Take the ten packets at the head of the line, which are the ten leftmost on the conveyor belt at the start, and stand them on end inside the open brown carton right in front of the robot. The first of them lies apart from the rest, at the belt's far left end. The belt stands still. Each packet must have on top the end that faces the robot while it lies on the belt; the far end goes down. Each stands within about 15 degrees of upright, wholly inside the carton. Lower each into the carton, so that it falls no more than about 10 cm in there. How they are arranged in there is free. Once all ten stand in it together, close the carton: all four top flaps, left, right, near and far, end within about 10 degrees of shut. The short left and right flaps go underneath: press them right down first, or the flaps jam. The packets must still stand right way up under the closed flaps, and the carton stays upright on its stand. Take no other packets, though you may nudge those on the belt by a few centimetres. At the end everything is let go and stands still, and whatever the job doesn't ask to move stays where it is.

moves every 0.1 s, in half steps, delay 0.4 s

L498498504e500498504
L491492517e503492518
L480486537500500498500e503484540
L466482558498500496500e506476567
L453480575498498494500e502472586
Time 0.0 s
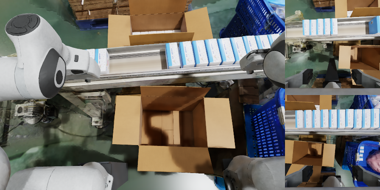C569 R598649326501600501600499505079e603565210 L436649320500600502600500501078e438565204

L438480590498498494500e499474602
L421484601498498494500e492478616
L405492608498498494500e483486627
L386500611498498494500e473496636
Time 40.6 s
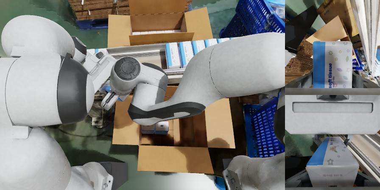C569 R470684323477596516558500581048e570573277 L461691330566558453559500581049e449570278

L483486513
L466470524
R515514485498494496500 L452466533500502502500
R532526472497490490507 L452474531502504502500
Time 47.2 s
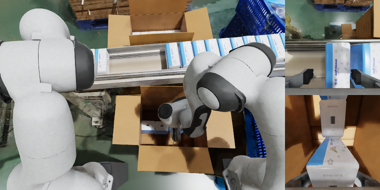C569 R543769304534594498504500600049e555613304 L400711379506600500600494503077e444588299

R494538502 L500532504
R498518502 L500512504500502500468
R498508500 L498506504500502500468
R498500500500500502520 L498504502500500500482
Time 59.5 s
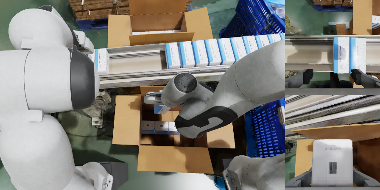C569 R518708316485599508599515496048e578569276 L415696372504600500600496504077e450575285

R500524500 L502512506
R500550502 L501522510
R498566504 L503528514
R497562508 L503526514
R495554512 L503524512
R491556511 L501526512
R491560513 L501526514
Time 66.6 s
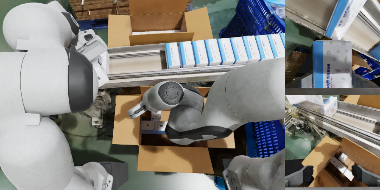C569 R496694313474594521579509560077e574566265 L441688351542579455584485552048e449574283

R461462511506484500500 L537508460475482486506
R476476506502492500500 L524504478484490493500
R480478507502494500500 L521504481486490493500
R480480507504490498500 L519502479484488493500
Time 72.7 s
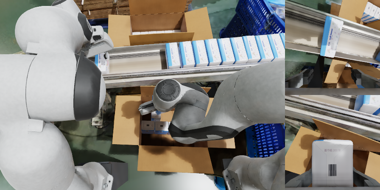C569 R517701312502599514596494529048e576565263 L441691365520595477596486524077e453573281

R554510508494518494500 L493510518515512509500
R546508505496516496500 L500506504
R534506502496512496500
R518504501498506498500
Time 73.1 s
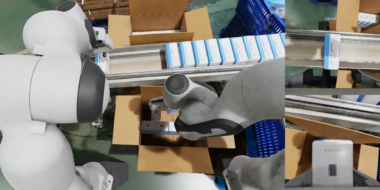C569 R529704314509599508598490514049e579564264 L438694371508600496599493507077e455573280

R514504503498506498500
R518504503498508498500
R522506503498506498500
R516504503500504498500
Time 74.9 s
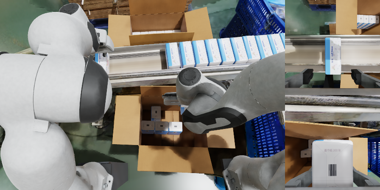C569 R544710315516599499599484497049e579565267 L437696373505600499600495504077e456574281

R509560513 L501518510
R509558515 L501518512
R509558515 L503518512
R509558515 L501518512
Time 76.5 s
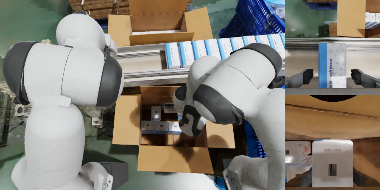C569 R548760320516599499599484497049e551605296 L438711379505600499600495505077e460585293

R498560504 L502508502
R498560504 L500506500
R498548504 L500504502
R498538504 L500504502
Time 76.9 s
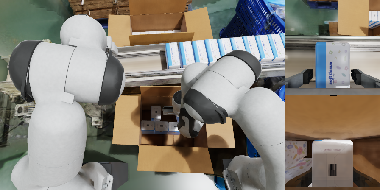C569 R548774320516599499599484497049e547619299 L439715380505600499600495505077e460587295

R498516502 L500504502502498500467
R498504500 L500504500502498500467
R498498500500502500520 L500502500500500500482
R500496500500502500520
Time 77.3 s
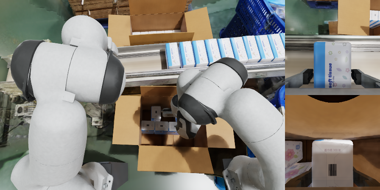C569 R548783321516599500599484497049e546628301 L439716380505600499600495505077e460588295

R500496498500500500514
R500496498
R496468498 L500488500
R494440500 L498474500
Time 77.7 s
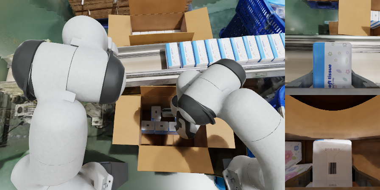C569 R547785321516599500599484497062e546630301 L439717380505600500600495505047e460588296

R494420498 L498462500
R498446498 L498470498
R496454494 L498474496
R493448489 L498472498
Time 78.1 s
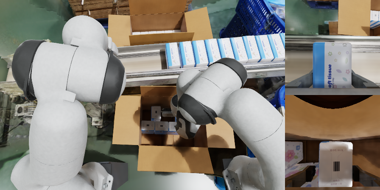C569 R547781321516599500599484497068e546627300 L439716380505600500600495505048e460588295

R489424487 L500462498
R493444489 L498472498
R495452492 L498476496
R495450492 L498472498
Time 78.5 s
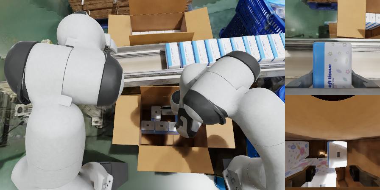C569 R545769320516599500599484497068e547615298 L438710380505600500600495505048e460585293

R491426489 L500460498
R495444492 L498472496
R498452494502498500510 L499478492
R500448498504494502510 L503476492498498500500
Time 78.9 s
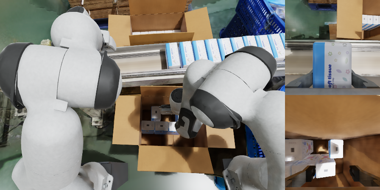C569 R543758318516599500599484497068e549603293 L438705380505600500600495505048e459582290

R496424496504490504508 L503462492
R498444494502492502500 L501472492
R502452498502492502500 L501480488496496500500
R500448502504490502500 L507484484492494497500
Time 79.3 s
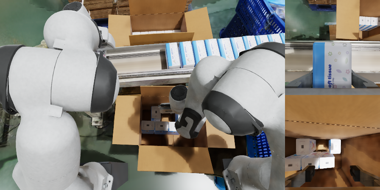C569 R542746317515599500599485498073e553592288 L438699380505600499600495505048e458579287

R496424502506488504500 L507474484490494495500
R498446498504492502500 L503478488494496496500
R488456499504492502500 L503482486494496498500
R476454502504490502500 L509482485492496497500
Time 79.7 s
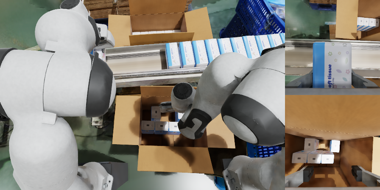C569 R540732317512599504599488505076e560581280 L439694377507600496599494508048e457576284

R464432504506488504500 L509474481490494497500
R482452501502492500500 L503478488494496498500
R480470501502492502500 L505482480488492495500
R468472504504490502500 L512482473483486491500
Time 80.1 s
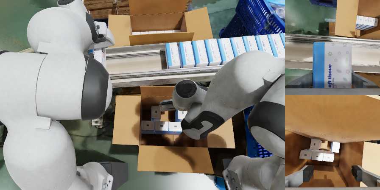C569 R537721317509599508599490512076e567573274 L440691375510599491599491511048e455574282

R452460505506486506500 L516476467477484488500
R454460503506482504500 L514478469479486487506
R456468503506482506500 L516490465477486488500
R454470505508482507500 L518494465479484489500
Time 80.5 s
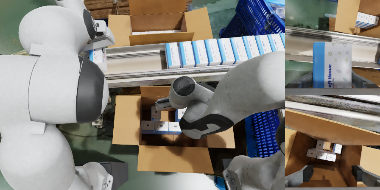C569 R531712317506599511598492519076e572568268 L442687370514598483598489519048e454573280

R452468503508482507500 L518498465479484489500
R452468503508482507500 L518500467479484489500
R452468503506482506500 L516506465479486489500
R452466505506482506500 L518508465479486489500
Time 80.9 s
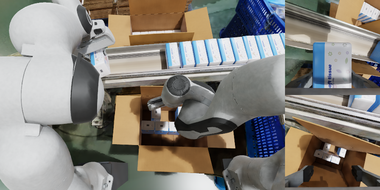C569 R522705317500599515595495530076e575566265 L445685364524593471594486530048e453572279

R454468505506482506500 L518508467479484489500
R454468505506482506500 L516506467477484488500
R452468503506482506500 L516508467477484488500
R450468503508484507500 L518508467479484487500
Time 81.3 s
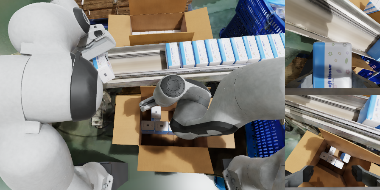C569 R512698318493598519590498543076e576565263 L448685356534585460589484543048e452572281

R452468505508484507500 L518508467479484487500
R454468505508482507500 L518506467479486489500
R452468505506482506500 L516508467479486489500
R452468503506482506500 L518508467479484489500
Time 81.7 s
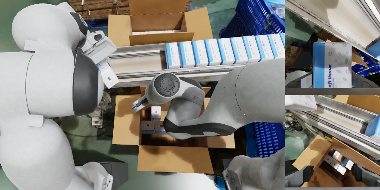C569 R502691318486596522584500555076e576565262 L452687349546574451582486555048e452574283

R452468503506482506500 L518508465477484488500
R452470505506482506500 L516506467477484488500
R456472505506484506500 L518506471481486489500
R462478505504486504500 L514506477485488491500
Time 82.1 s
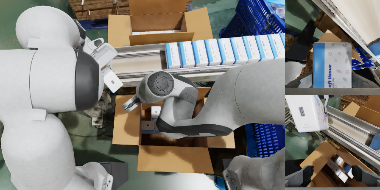C569 R490683319477594525574500567076e576564261 L456689341559560446573489567048e451576286

R470484504504490504500 L511504481486490493500
R482492503502494502500 L507500490492494495500
R484494501502494502500 L505500492494496496500
R484492501502494502500 L507500492494496496500
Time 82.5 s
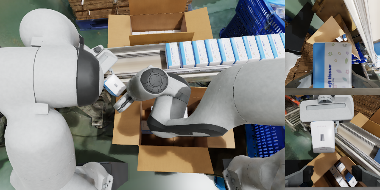C569 R482677319470592526566500576076e575565261 L459691334568547444565495576048e451578288

R482490505 L507502488492494495500
R486494503500496502500 L505502490494494498500
R486496501500494502500 L505498492494496498500
R486494503502494502500 L507498492494496498500
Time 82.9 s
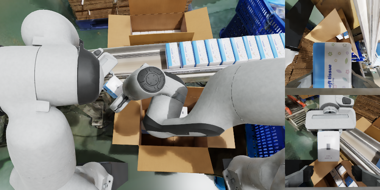C569 R478675320468591526562500578076e575565262 L460691332571543444563497578048e450579289

R486492503 L507500492494496496500
R490496503 L504502494
R496500502
hold
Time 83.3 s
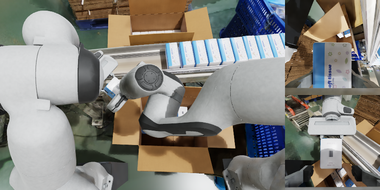C569 R476673320466591525559500580076e574565262 L460692330574539445560500580048e450579290

hold
hold
hold
R494516504
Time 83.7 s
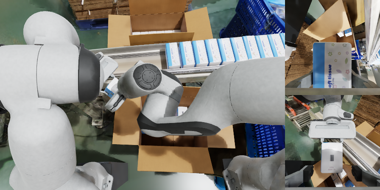C569 R474672320465590525559500581076e574566262 L461692329575537445559500581048e450580290

R490528505
R487538509
R489534509
R489530507
R488532505
R492520503502498502468
R496508504502498502468
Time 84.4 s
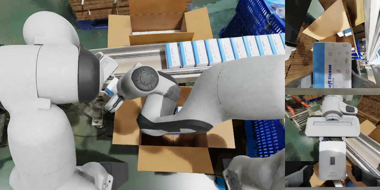C569 R473678321465590525559500581076e570568265 L461692329575537445559500581048e450580290

R502498502500500500481
hold
hold
hold
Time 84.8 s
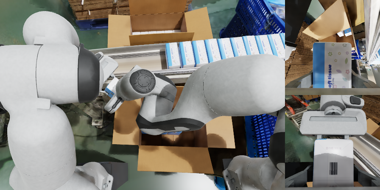C569 R471684322465590525558500581055e566571268 L461692329575537445559500581048e450580290

L498500500500500500530
L498500502500500500530
L498500502500500500520
hold
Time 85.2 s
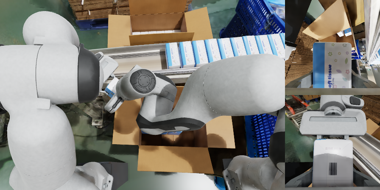C569 R471684322465590525558500581047e566571268 L461692329575537445559500581048e450580290

L481490515
L460482527
R513512481496510498500 L446474530502502502500
R526524464492520497500 L451476521504504502500
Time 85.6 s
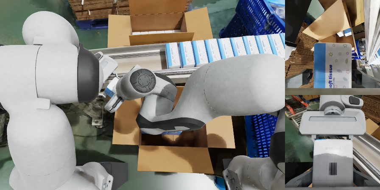C569 R471683322465590525558500581047e566571268 L461692330575537445559500581079e450580290

R533528450492524495500 L469486510514514507500
R533524456494524496500 L478490503523522510500
R540524467494524496500 L482492501529524514500
R546526473492524495500 L482490497529522514500
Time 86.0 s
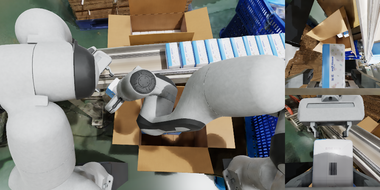C569 R473685320467591525562501578047e566570267 L453688334575538445559499581077e447580291

R553524486492522497500 L478494497527522512500
R555522492492522497500 L478494495527522512500
R558520498492524497500 L478494497527522512500
R558520502492524495500 L480492495529522514500
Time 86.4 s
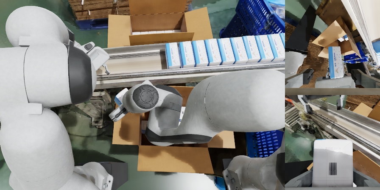C569 R480691311475594525575503566047e566569261 L449686336563552443571491570077e447576286

R556518508492524495500 L480492497527524512500
R555516510492524495500 L480494497527524512500
R555516510492522495500 L478494497527522512500
R557516510492522495500 L478492497529522514500
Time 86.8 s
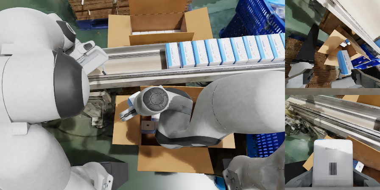C569 R492696310481596522586505551047e568567261 L444684336549568446582485555077e446570278

R555516510492524497500 L478490495529522514500
R557516510492524497500 L480492497527524512500
R557518510492524495500 L478494497527524512500
R555516510490522495500 L478494497527522512500
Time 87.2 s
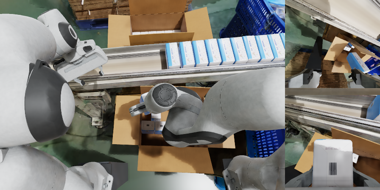C569 R504700312489597519594504535047e571566261 L440683336534582454591483537077e443565268

R553516510492522495500 L480492497527522512500
R547514509492520497500 L482492497525518512500
R534510506496514498500 L488496499517512509500
R524508504496510500500 L490498497514510507500
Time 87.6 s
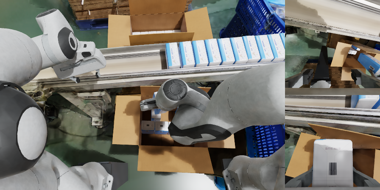C569 R518704314495599514599502515048e573566263 L436680336518594470598487515077e435560256

R522506503496510498500 L490498499512512505500
R524508504496510498500 L492496499512510505500
R518504505498508498500 L492496497510508505500
R514504503498506500500 L494498500508506505500
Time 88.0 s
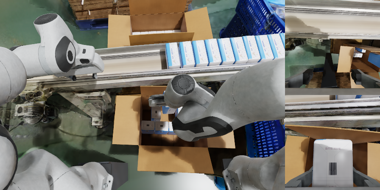C569 R525706316498599510600501505048e575566264 L433679336510598481600491504077e429559249

R514504503498506500500 L496498500508504503500
R506502502 L492498499512510505500
L488494499518514507500
L486494497519514509500
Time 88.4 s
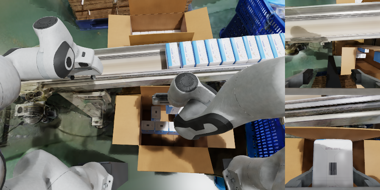C569 R530707316500600508600500498048e575566265 L432678336506599488600494497077e427559245

L490496497512508505500
hold
hold
hold
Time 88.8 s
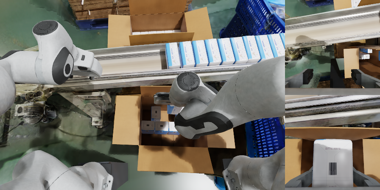C569 R531708316500600507600500496048e576566265 L430678336501600497599499489077e425559241

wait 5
R500526500
R500550500
R498566500
R498562502
R497556508
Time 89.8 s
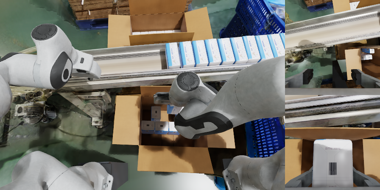C569 R531708316500600507600500496048e574567266 L429677336500600500599500486077e424559239

R499558512
R499560514
R499558512
R497558512500498502507
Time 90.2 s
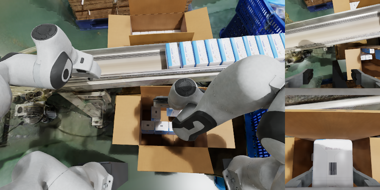C569 R531720316501600507600499496048e565573273 L429677336500600500599500486077e424559239

R497558514
R497558512
R497558510
R498558504
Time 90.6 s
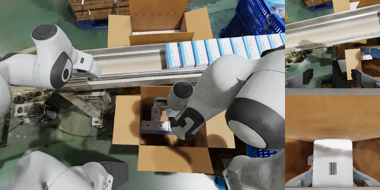C569 R531733319501600507600499496049e558583282 L429677336500600500599500486077e424559239

R498560502
R498560500
R496560500
R496560500
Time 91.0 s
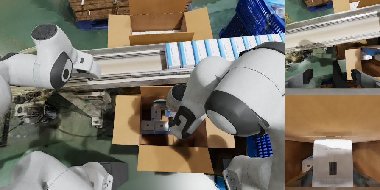C569 R531745321501600507600499497049e553594289 L429677336500600500599500486077e424559239

R498558502
R498558502
R498558500
R496560500
